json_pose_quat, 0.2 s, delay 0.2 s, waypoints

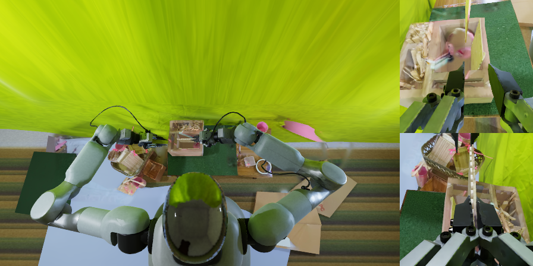R 405 44 245, 12 82 -56, 98 0 21, 4. L 407 183 190, 7 -82 -57, -99 1 -14, 24. Camera 47 -11 1243, 37 1 -93, 1 -100 -1
{"right": {"position": [0.405, 0.044, 0.245], "rotation": [0.259, -0.590, -0.658, -0.389], "gripper": 0.004}, "left": {"position": [0.407, 0.183, 0.190], "rotation": [0.281, 0.599, -0.653, 0.368], "gripper": 0.024}}

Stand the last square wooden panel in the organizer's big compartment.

{"right": {"position": [0.429, 0.053, 0.250], "rotation": [0.279, -0.606, -0.646, -0.370], "gripper": 0.000}, "left": {"position": [0.407, 0.183, 0.191], "rotation": [0.282, 0.600, -0.652, 0.368], "gripper": 0.025}}
